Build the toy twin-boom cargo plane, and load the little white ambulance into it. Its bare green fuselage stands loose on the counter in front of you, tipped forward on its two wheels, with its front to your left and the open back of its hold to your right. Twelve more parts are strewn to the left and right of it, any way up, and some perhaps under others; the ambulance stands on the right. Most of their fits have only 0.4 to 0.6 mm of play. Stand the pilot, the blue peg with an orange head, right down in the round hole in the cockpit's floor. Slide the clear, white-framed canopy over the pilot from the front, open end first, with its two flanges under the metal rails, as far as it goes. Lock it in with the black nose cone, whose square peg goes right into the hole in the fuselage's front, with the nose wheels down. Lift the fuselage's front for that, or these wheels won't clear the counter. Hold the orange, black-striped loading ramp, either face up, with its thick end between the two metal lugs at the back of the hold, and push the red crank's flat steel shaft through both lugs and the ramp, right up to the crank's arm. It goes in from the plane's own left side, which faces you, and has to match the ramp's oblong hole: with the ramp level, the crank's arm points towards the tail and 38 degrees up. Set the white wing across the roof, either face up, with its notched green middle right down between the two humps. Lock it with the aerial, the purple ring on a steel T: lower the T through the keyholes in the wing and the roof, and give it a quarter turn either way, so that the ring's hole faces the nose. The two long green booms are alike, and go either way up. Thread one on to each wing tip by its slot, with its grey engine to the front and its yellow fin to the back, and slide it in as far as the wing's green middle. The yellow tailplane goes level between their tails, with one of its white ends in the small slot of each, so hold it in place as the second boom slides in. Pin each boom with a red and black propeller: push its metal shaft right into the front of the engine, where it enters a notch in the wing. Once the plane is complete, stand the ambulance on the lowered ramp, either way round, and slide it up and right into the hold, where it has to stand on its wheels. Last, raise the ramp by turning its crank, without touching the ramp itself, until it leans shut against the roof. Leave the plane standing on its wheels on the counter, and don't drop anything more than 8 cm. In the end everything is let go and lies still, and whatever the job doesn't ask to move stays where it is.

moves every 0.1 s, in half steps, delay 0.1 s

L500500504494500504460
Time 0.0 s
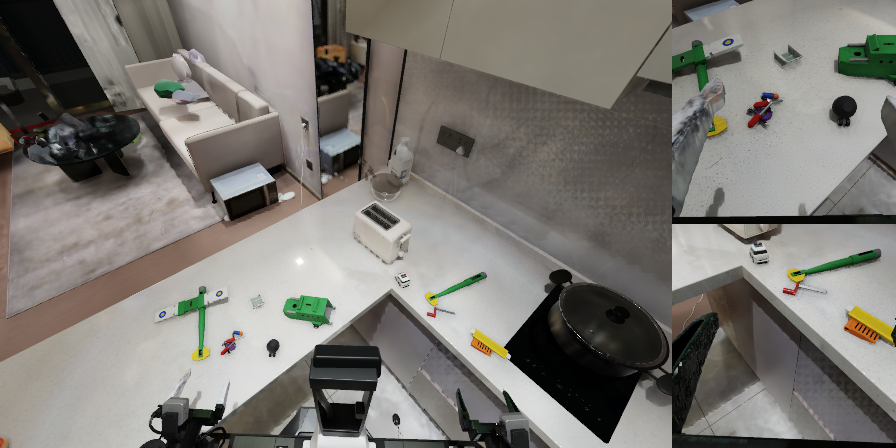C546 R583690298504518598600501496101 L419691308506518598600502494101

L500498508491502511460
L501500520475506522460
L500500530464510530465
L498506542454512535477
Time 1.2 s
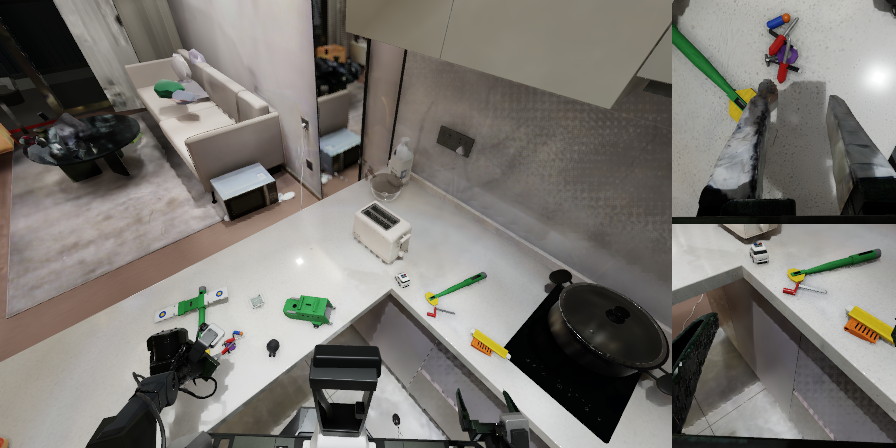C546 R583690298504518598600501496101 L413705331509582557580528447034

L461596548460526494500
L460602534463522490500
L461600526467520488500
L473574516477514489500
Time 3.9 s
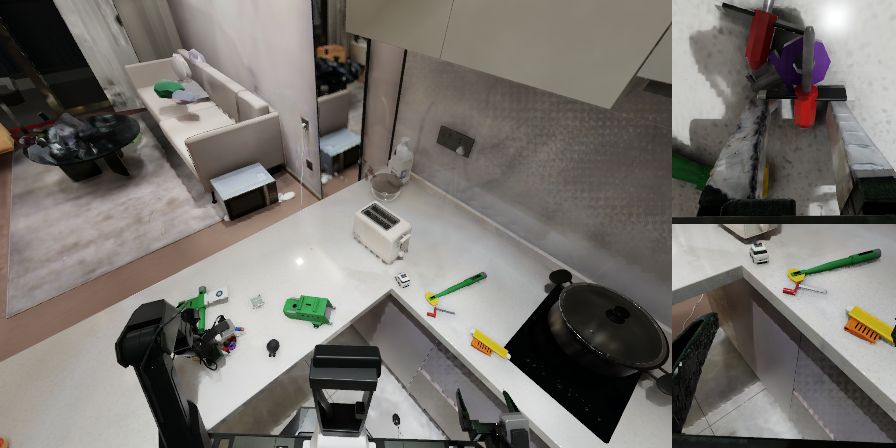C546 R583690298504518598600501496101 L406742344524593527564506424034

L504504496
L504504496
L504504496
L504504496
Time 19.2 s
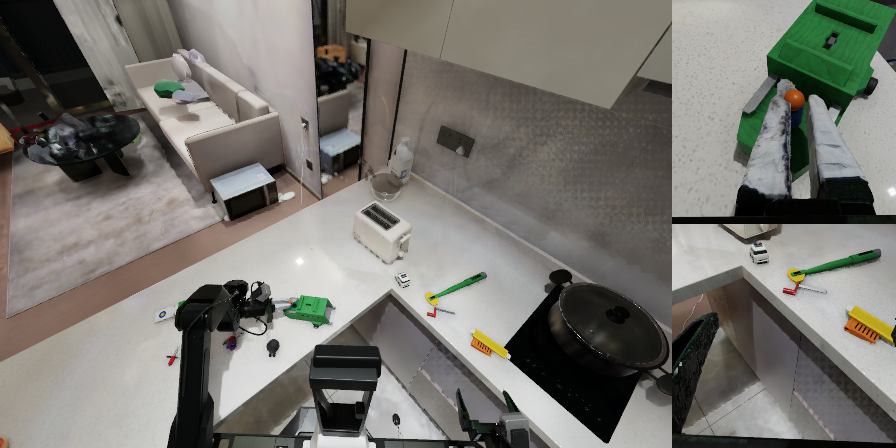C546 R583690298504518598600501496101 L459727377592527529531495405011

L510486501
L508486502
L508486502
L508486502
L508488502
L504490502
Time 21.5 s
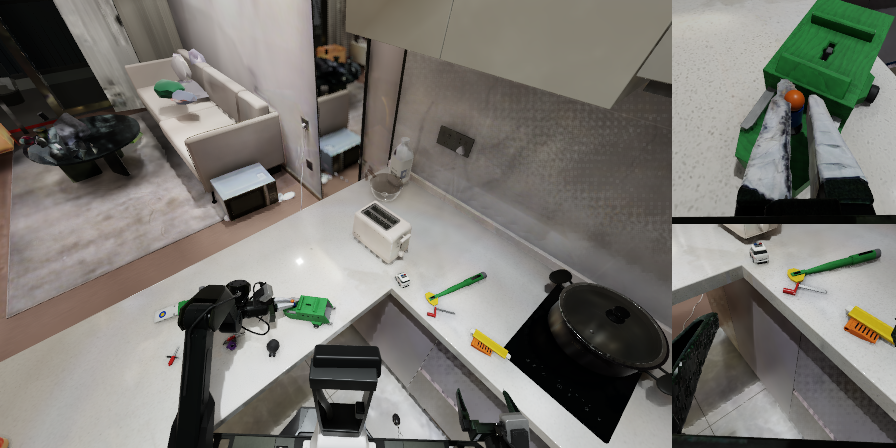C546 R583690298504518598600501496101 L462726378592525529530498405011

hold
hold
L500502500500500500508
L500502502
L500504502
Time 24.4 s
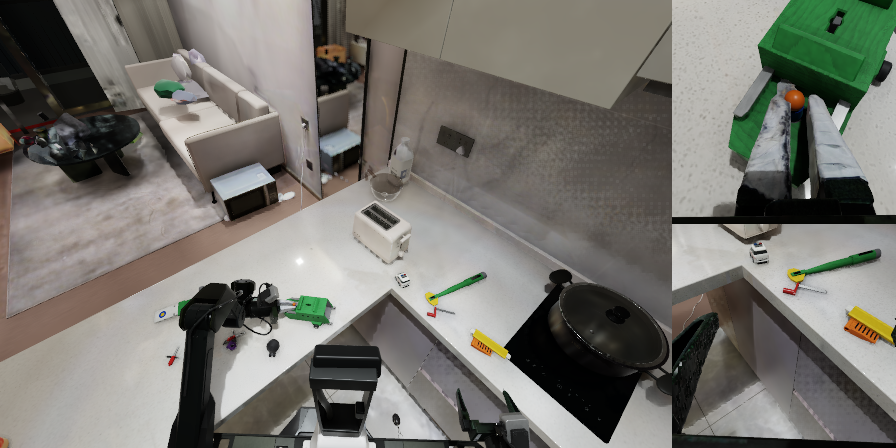C546 R583690298504518598600501496101 L462732377589537527530499404011

hold
hold
L498500502500500500514
L498500500500500500513
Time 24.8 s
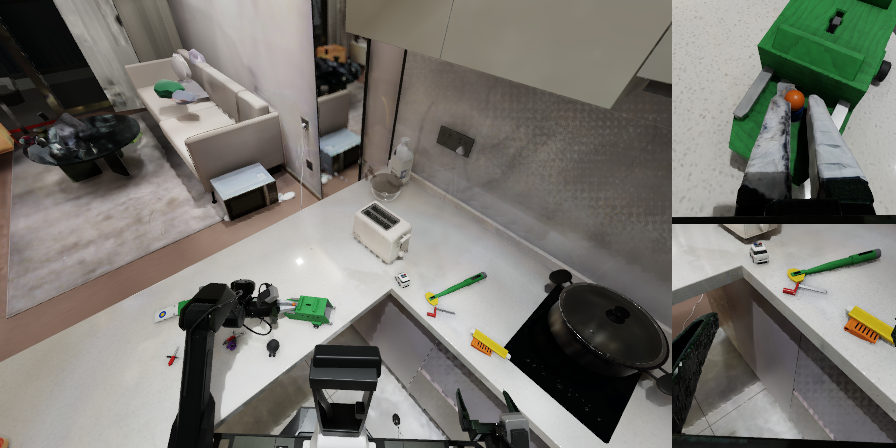C546 R583690298504518598600501496101 L462732377589536527530499405013

L500500500500500500509
L508500498
L508500498
L504500498
L498496496
L492490494
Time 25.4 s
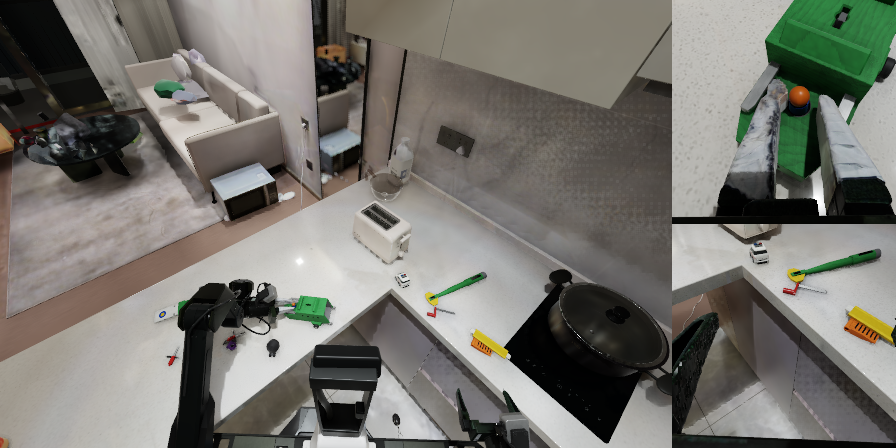C546 R583690298504518598600501496101 L461732378589537528530499405023

L477480491498498498500
L465470488498496498500
L456464497496478502500
L456460505492464504500
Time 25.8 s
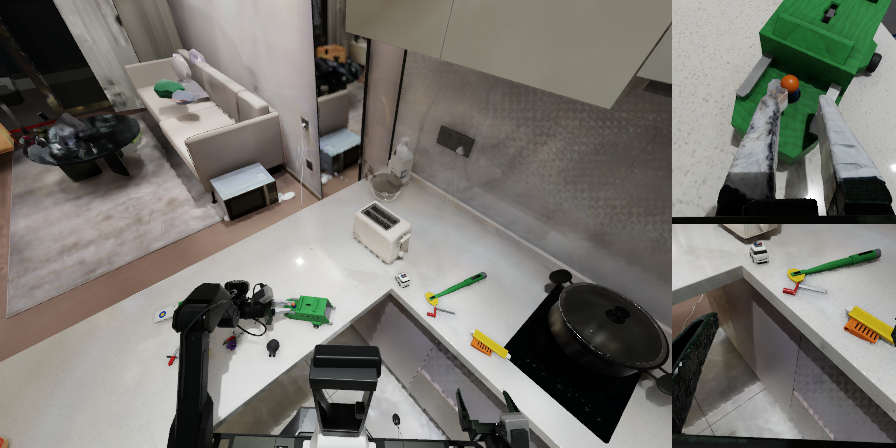C546 R583690298504518598600501496101 L457729376588538529533496406023

L462468506490452507500
L466476508486444507500
L468482504486440507500
L472484502486442509500
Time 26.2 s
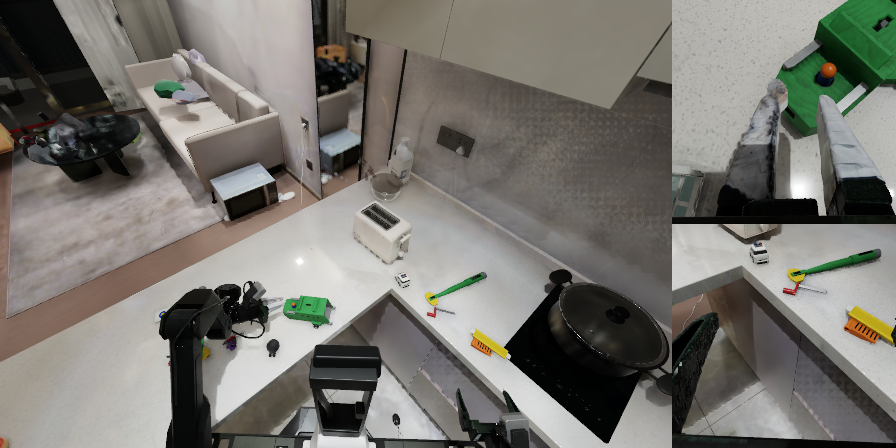C546 R583690298504518598600501496101 L449726378570546555565490425023

L472488502484442507500
L472490504484442507500
L472494506484442507500
L474496508484442507500
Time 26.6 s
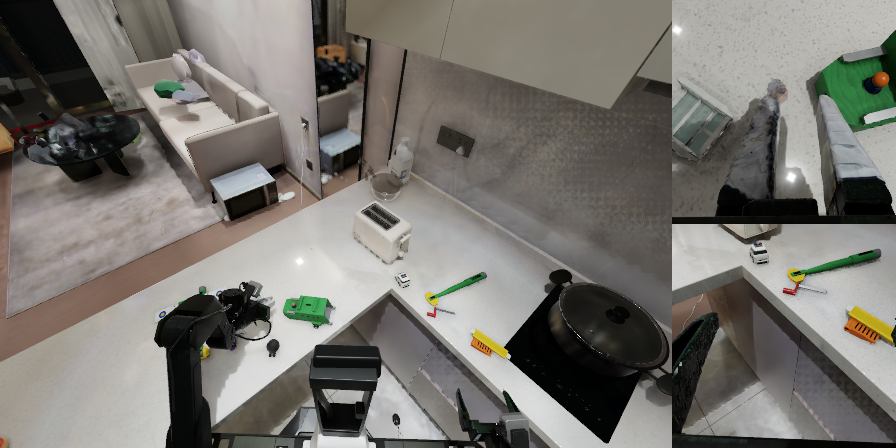C546 R583690298504518598600501496101 L441726379537558572592487462023

L474500508484442507500
L477500509484442507500
L477506509484442507500
L477512509485442509500
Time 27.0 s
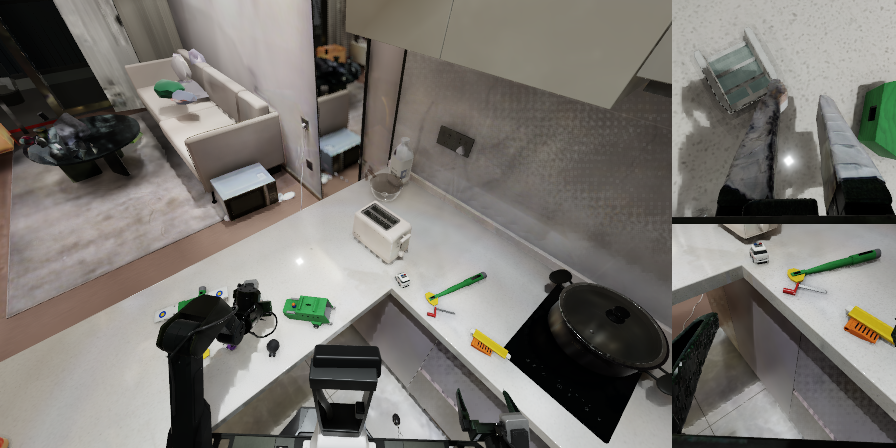C546 R583690298504518598600501496101 L434728379501570572599491508023

L479516511484444507500
L481522509482448507500
L486516509488466505500
L492510508494480502500
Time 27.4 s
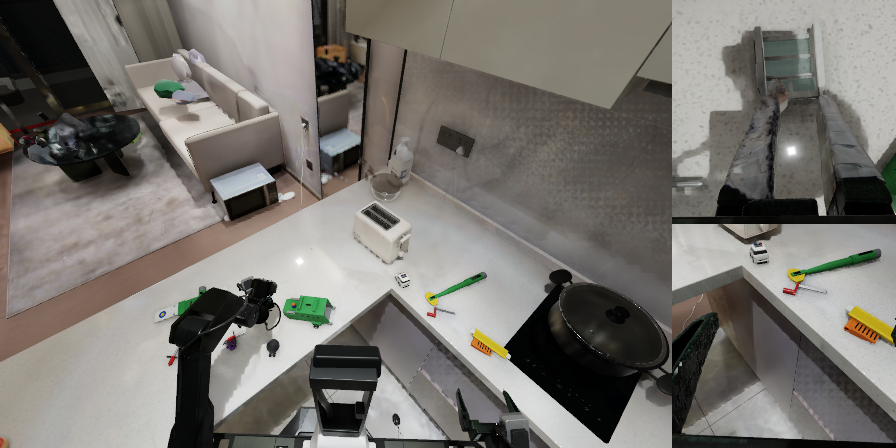C546 R583690298504518598600501496101 L428731380471576558589499545023

L496504506498490500500
L502500504
L502498504
L502498502
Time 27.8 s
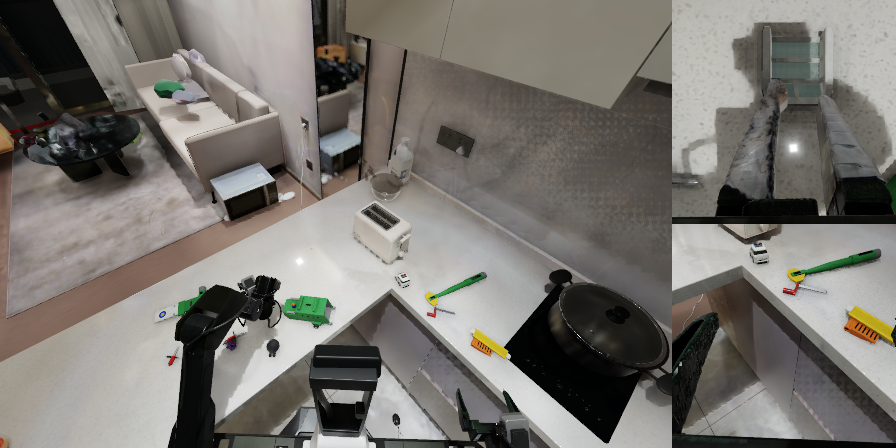C546 R583690298504518598600501496101 L428732381467577554586501551023

hold
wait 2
L500498502502500500540
L500498502502500500540
L500498500500500500529
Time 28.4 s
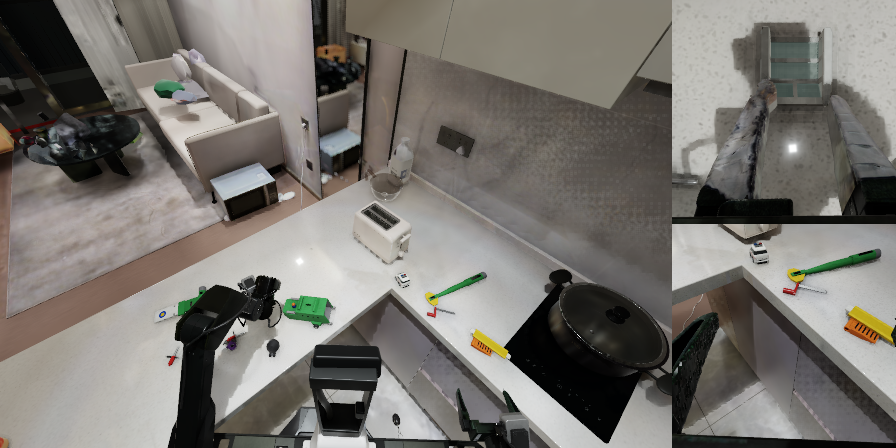C546 R583690298504518598600501496101 L428732381467577554586501551045

L500498500500500500510
hold
hold
hold
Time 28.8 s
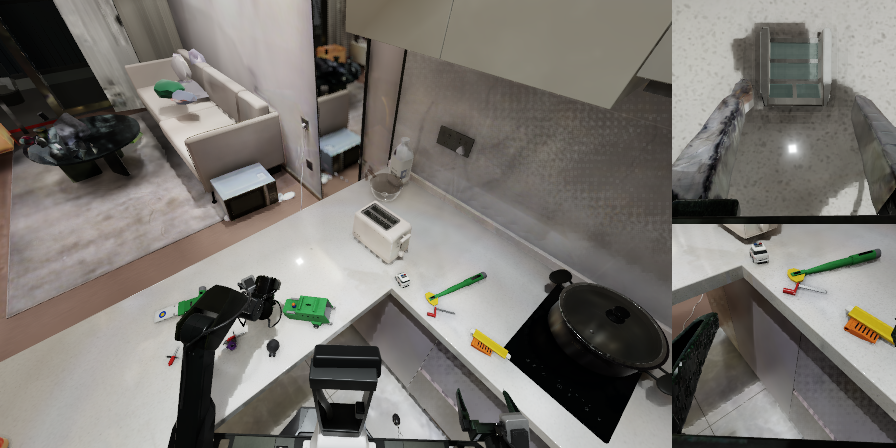C546 R583690298504518598600501496101 L428732381467577554586501551064

hold
L496508506
L493516510
L489532515500502502500
L485546517
L483546517
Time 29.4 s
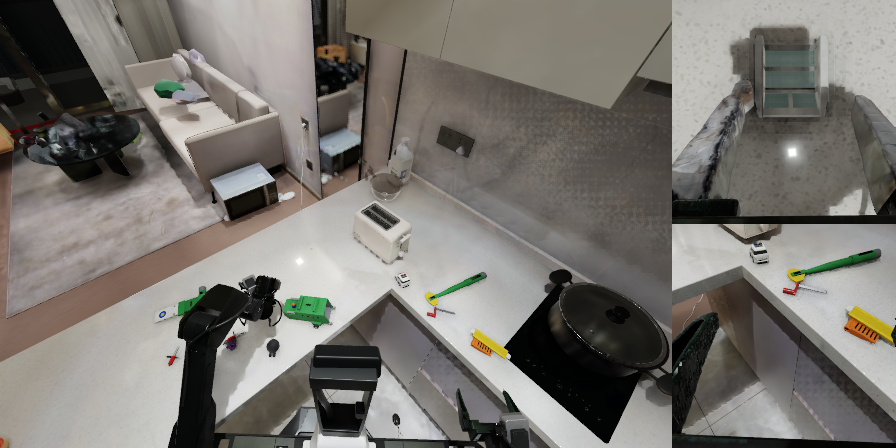C546 R583690298504518598600501496101 L427735384467576556587501550064

L483540517
L487524515
L491516513
L494510506
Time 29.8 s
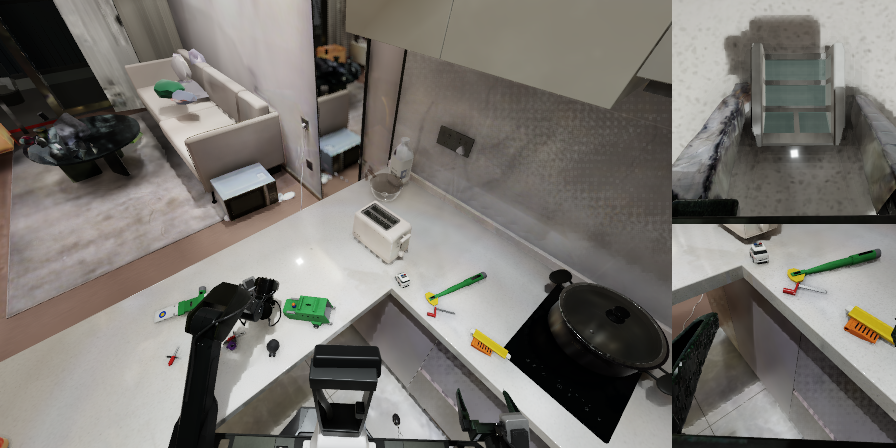C546 R583690298504518598600501496101 L425741386467576555587502550064

L496506502
L496502500
L496502500
L496502500
L496502502
hold
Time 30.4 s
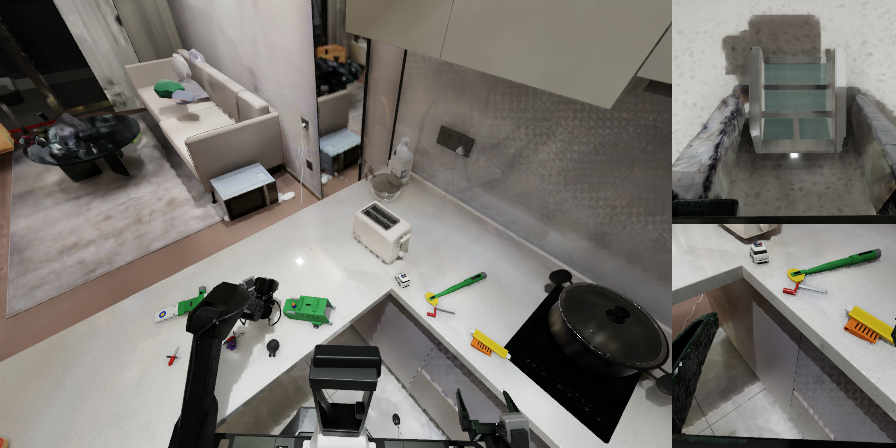C546 R583690298504518598600501496101 L425742387467576555587502550064

hold
hold
hold
L500500500500500500465
L500500500500500500465
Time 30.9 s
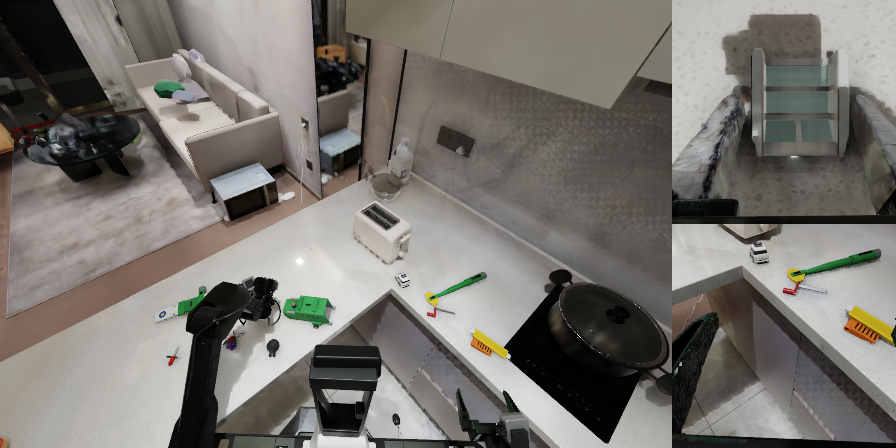C546 R583690298504518598600501496101 L424742387467577555587502550059

L500500500500500500478
L500500500500500500482
L500500500500500500482
L500500500500500500482
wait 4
L500490498
L502480498500500498490
L512454493493500488490
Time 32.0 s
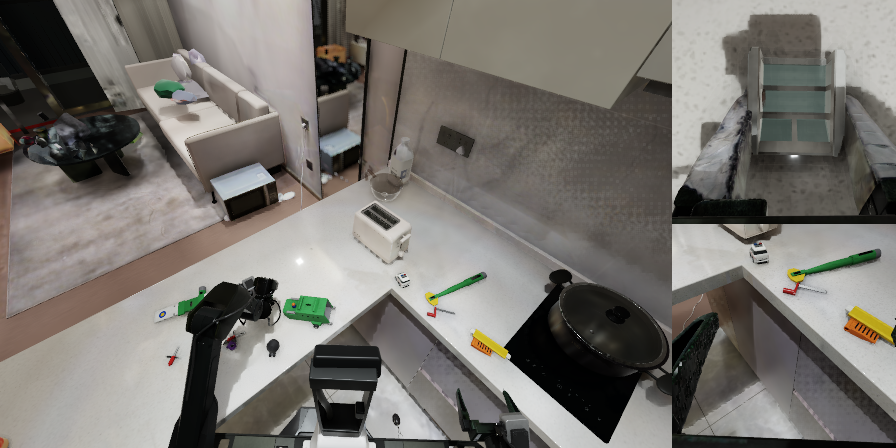C546 R583690298504518598600501496101 L424742386467577555587502550049

L522428493489502481490
L537406486482500467490
L551404475473498456490
L558416461463494450490
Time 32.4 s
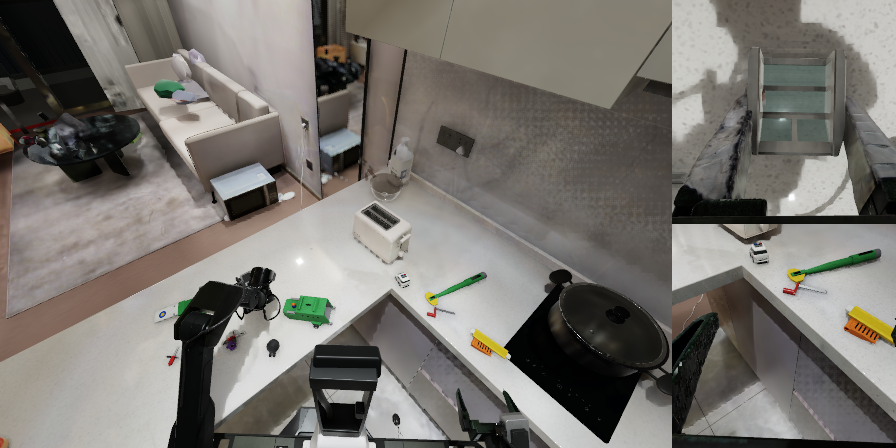C546 R583690298504518598600501496101 L431732382482589543587494549049

L559430454459490450490
L559450448457488450490
L559464446455484451490
L555488445451480453490
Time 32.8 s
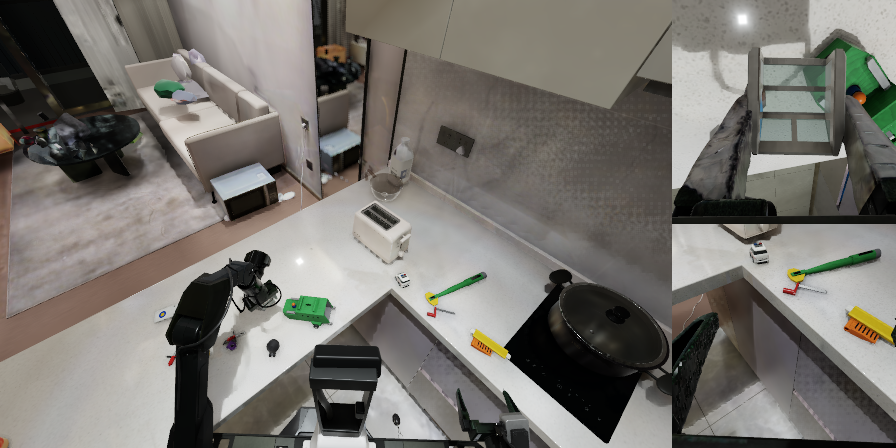C546 R583690298504518598600501496101 L443719372516598514578479560049

L553504447449478457490
L551522449447476459490
L549532449445474459490
L546548457446472461490
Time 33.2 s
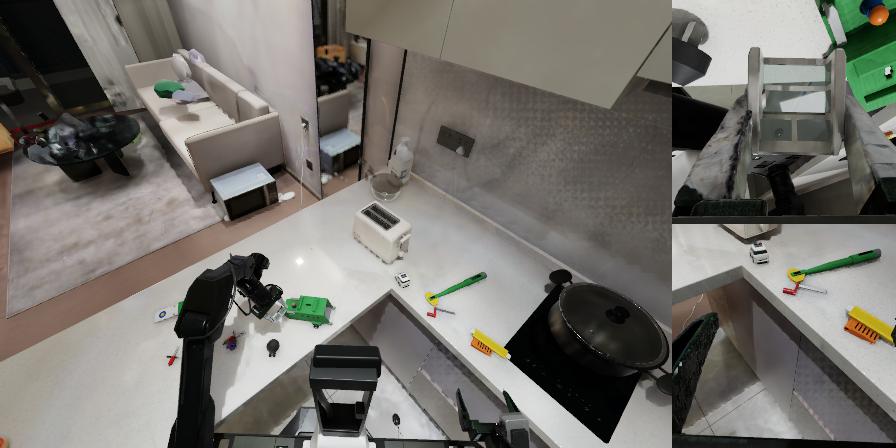C546 R583690298504518598600501496101 L455720361547587486560481578049

L540558464446472463490
L530566472454478471490
L523568481463482478490
L513552489477488489490
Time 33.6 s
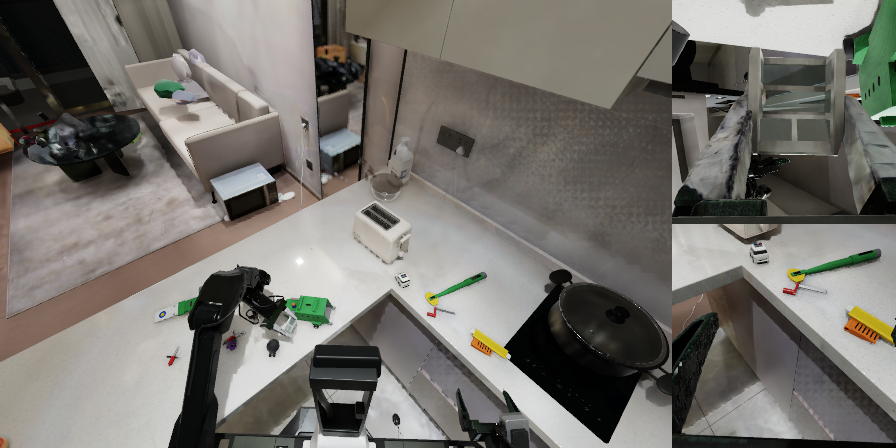C546 R583690298504518598600501496101 L463730355570565471542496591049

L504540494490494497490
L502520498
L500510500
L500508498
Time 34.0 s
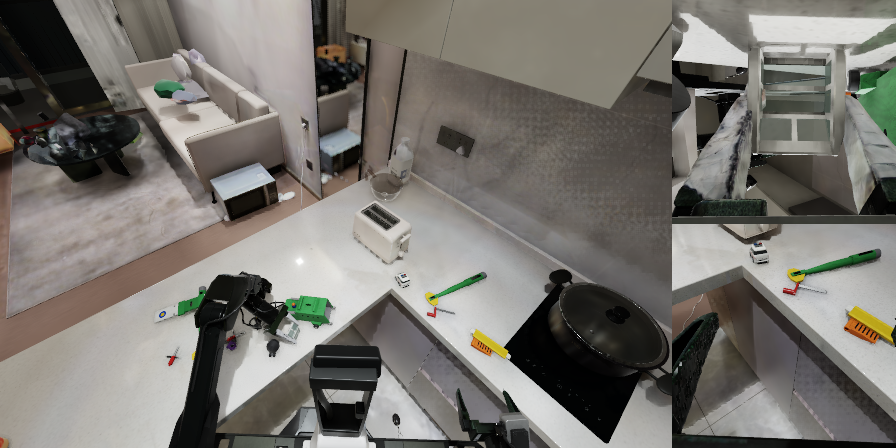C546 R583690298504518598600501496101 L464736354573560469538502593049

L500508498
L500508498
L500508498
L500508498
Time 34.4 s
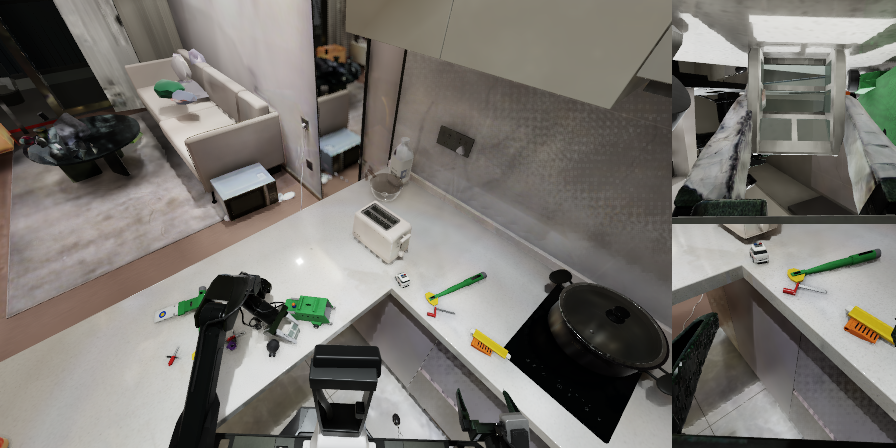C546 R583690298504518598600501496101 L464736354574560469537502593049

L500508498
L500508500
L500508500
L500508500
L500506500
L498506500
L498506500
L500506500
L500506500500502502517
L500506500500502502517
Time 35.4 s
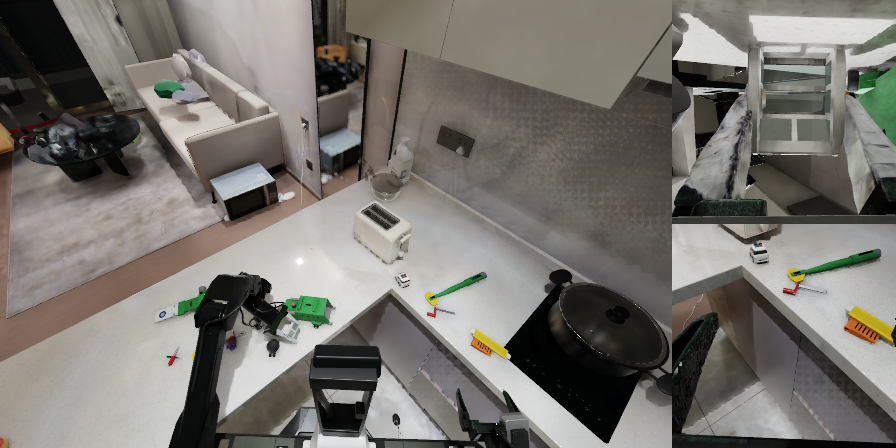C546 R583690298504518598600501496101 L464737354574560469537502593051

L500504498498500500513
L502496498
L502496498
L502496498
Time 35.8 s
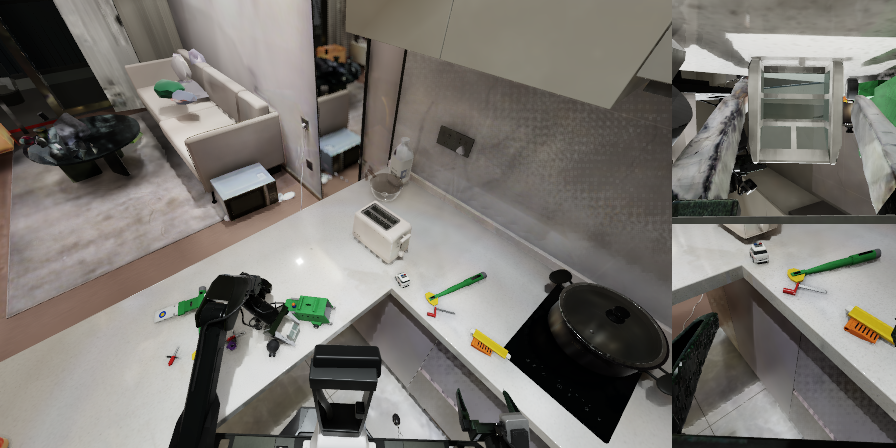C546 R583690298504518598600501496101 L463738354573562469538502593064

L502496498
L494496500
L488494503500502500500
L476476507
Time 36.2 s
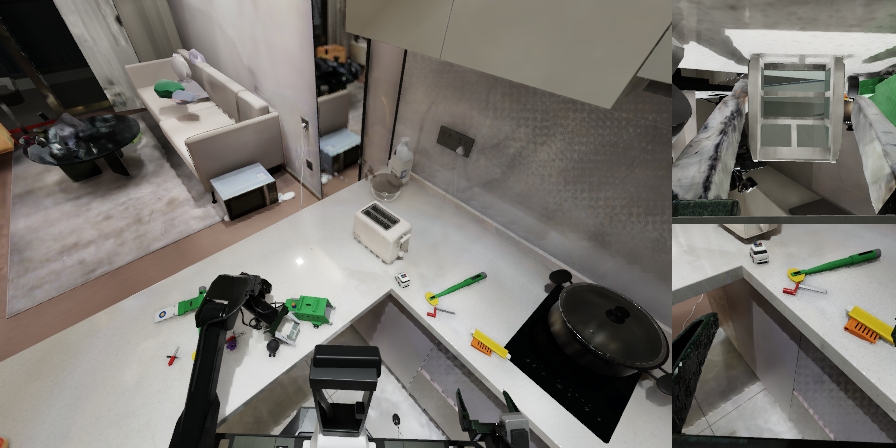C546 R583690298504518598600501496101 L464737354573561469538502592064

L465460512504502502500
L460448496514516505500
L461444476523530509500
L469444456529546510500
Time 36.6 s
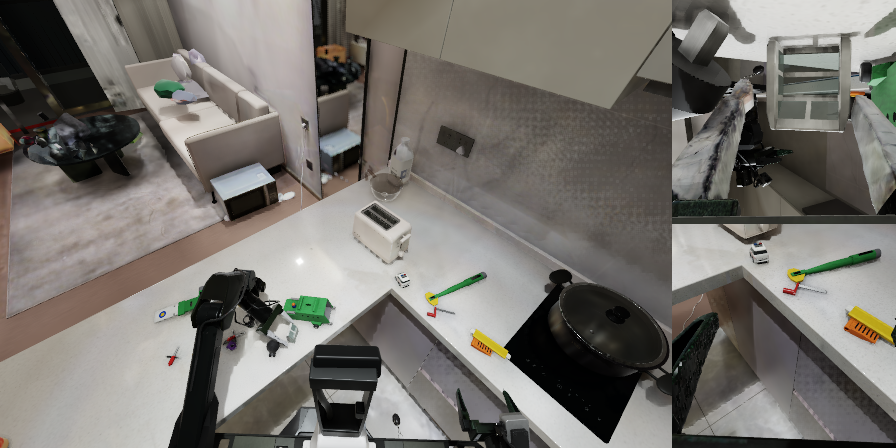C546 R583690298504518598600501496101 L457733352569563464546500589064

L477450447533558510500
L485456445531564510500
L489462449531564508500
L489466457530566506500
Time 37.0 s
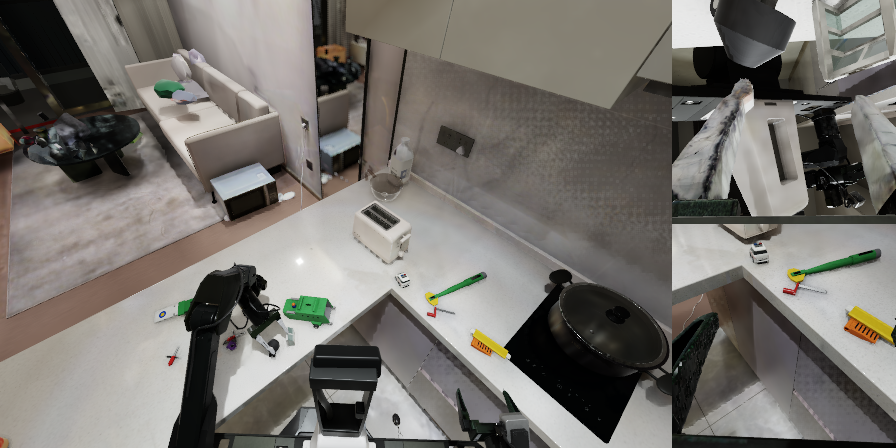C546 R583690298504518598600501496101 L452726342548575454578488562064

L492468460528566506500
L496472466526568506500
L498476470524568507500
L503480478520568505500
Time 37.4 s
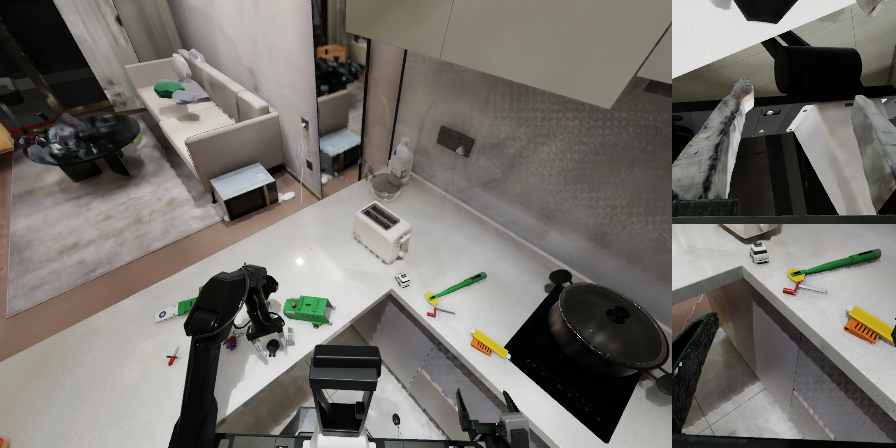C546 R583690298504518598600501496101 L451723335522584451597485517064

L503482482518570505500
L507486490518570507500
L512488495518570505500
L516492501514572505500
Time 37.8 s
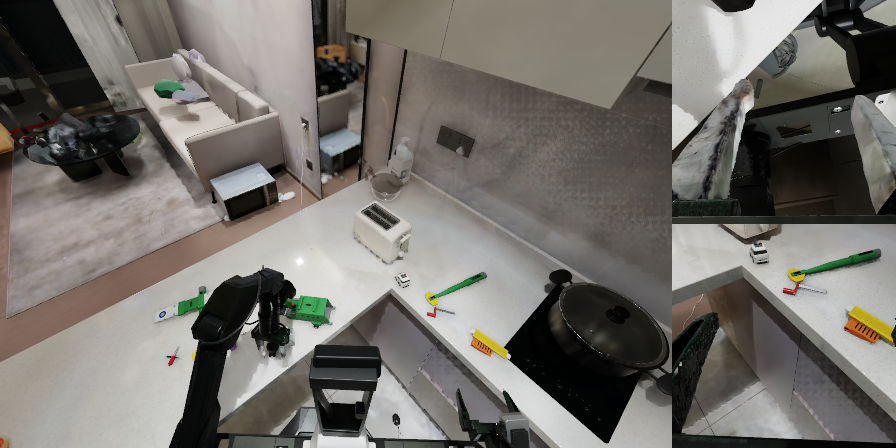C546 R583690298504518598600501496101 L451722331495589456594489467064

L518496505512570507500
L523500511510570507500
L523504513507572510500
L527508518507572512500
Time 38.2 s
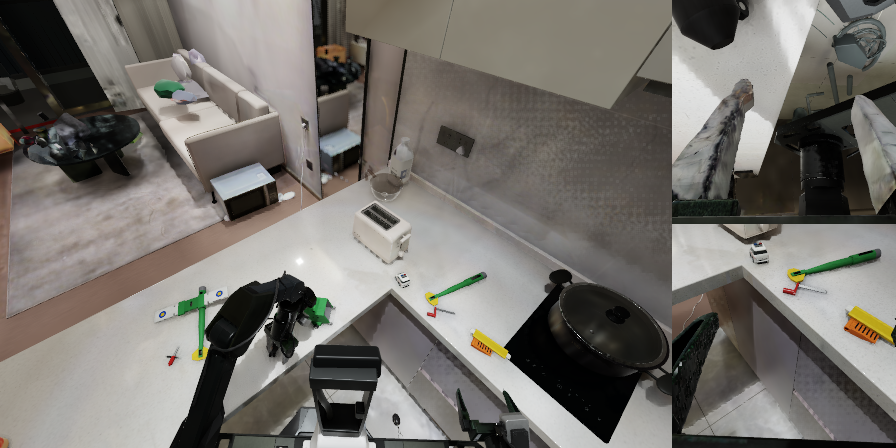C546 R583690298504518598600501496101 L454722332471591470567497426064

L531510522505570512500
L534514530503570514500
L536516534503568516500
L540522540503568518500
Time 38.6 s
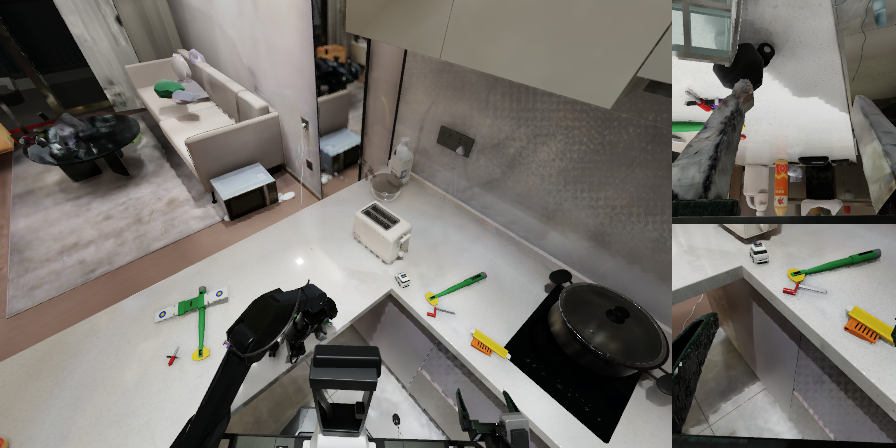C546 R583690298504518598600501496101 L459726337452587490523502403064

L543522544503568520500
L545526549501564520500
L547526551501558520500
L537520542503540514500
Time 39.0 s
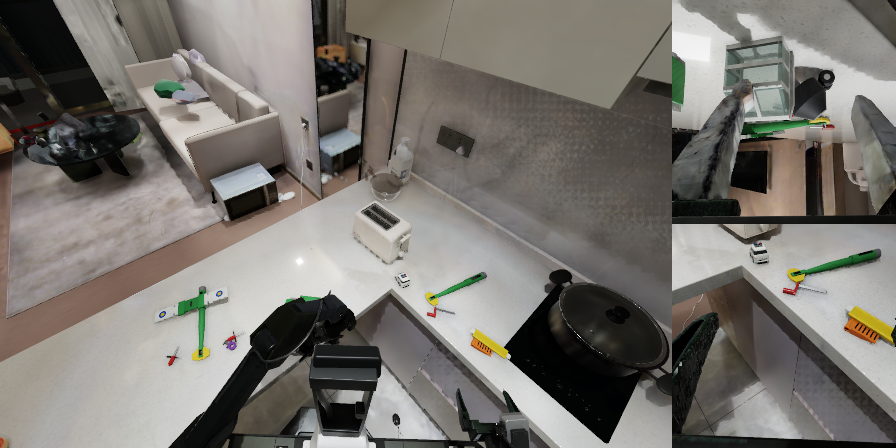C546 R583690298504518598600501496101 L466732346441580515475500403064

L526512529502524508500
L513498517502510502500
L507490510
L502488506
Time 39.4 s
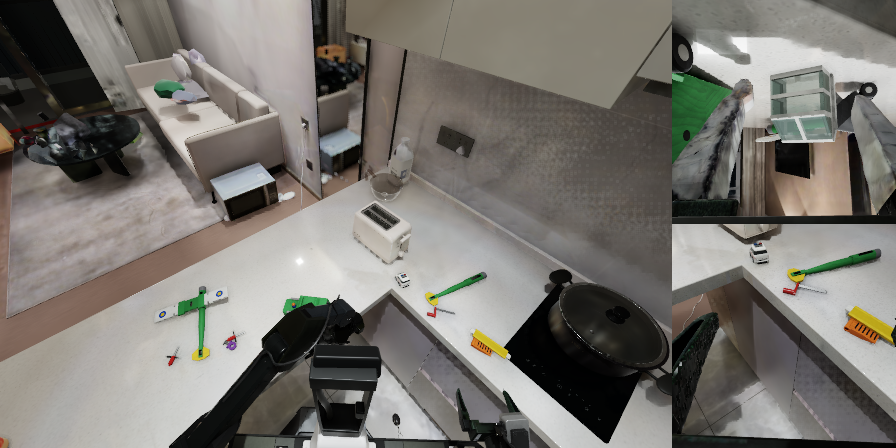C546 R583690298504518598600501496101 L470735350440576523461498408064

L502488504
L502488504
L500488504
L502490504
L500492504
L500494502
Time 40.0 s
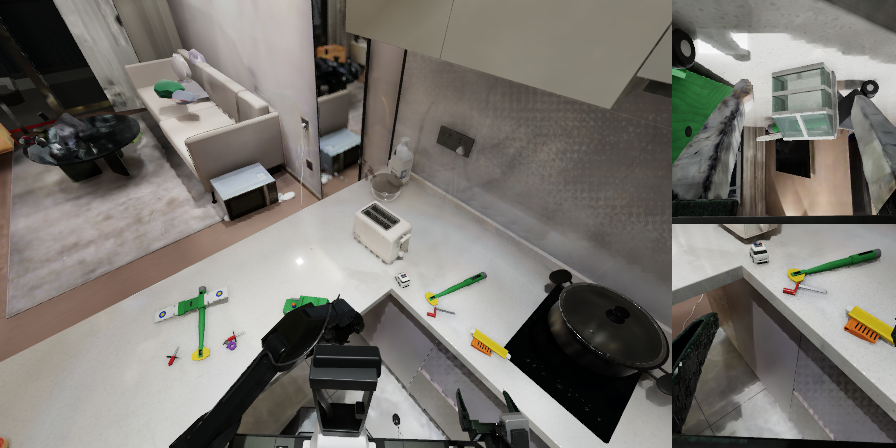C546 R583690298504518598600501496101 L470735350440576524461498408064

hold
hold
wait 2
L498490502500494494500
L494482504499488488500
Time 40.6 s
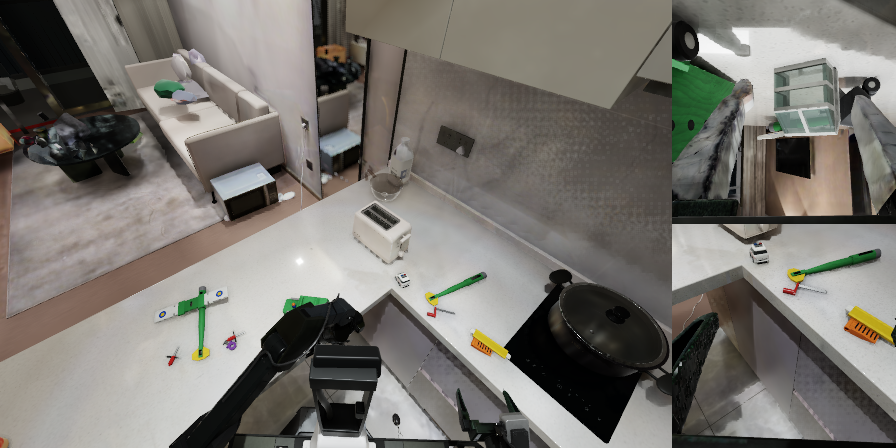C546 R583690298504518598600501496101 L471734350441577524461499408064

L488468505498476474500
L479460509496466462500
L473462512493458456500
L471470514493456454500
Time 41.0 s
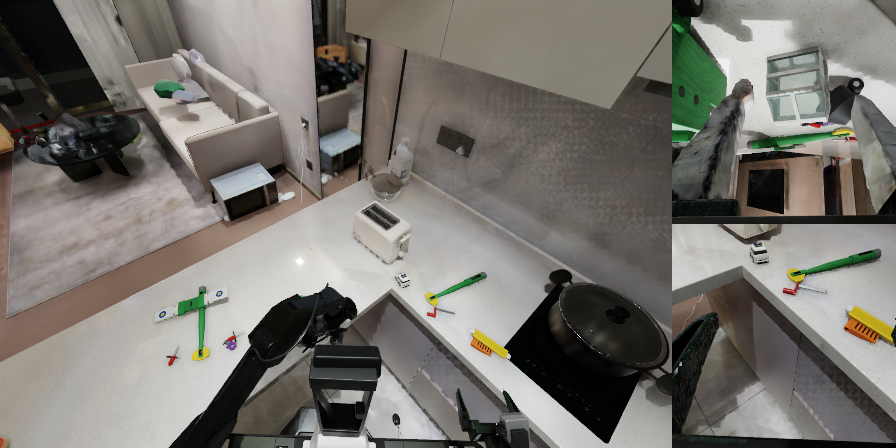C546 R583690298504518598600501496101 L469729350454588513477502403064

L473490512493458456500
L473502510494460458500
L478508507496470472500
L480508505497480484500
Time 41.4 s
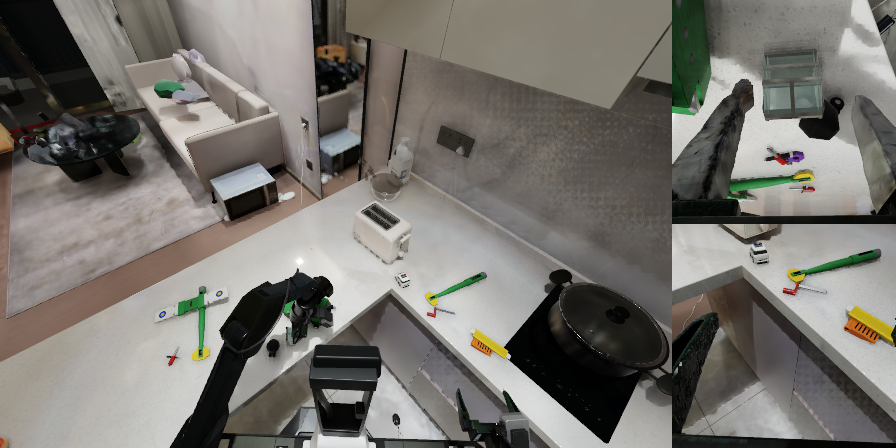C546 R583690298504518598600501496101 L465727352480598499504500400064

L492506500498492492500
L496502500
hold
hold
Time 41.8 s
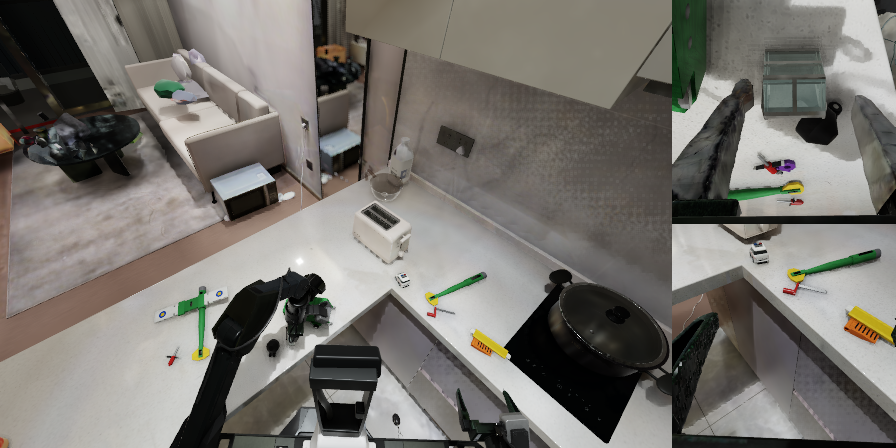C546 R583690298504518598600501496101 L464728352484599497509499400064

L498512500
L496522500500498502500
L494536498502500506500
L494548498502502508500
L492550496498502506500
